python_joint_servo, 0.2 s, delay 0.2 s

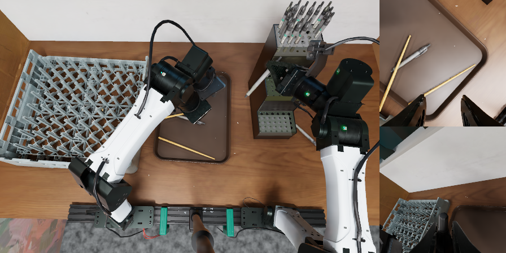R joints -5 70 73 -24 -40 27, 371 -180 396, 78 57 -28, 31 -72 -62, 11. L joints -36 104 112 -81 9 14, 301 3 269, 14 -29 -95, -79 -61 7, 29. Camera 24 19 906, 34 1 -94, 2 -100 -1
right.servo_j([-0.080, 1.223, 1.276, -0.415, -0.699, 0.463])
right.gripper.move(0.011)
left.servo_j([-0.631, 1.816, 1.962, -1.421, 0.166, 0.252])
left.gripper.move(0.029)

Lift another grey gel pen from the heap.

right.servo_j([-0.241, 1.367, 1.637, -0.575, -0.634, 0.062])
right.gripper.move(0.000)
left.servo_j([-0.459, 1.885, 1.797, -1.300, 0.302, 0.854])
left.gripper.move(0.030)
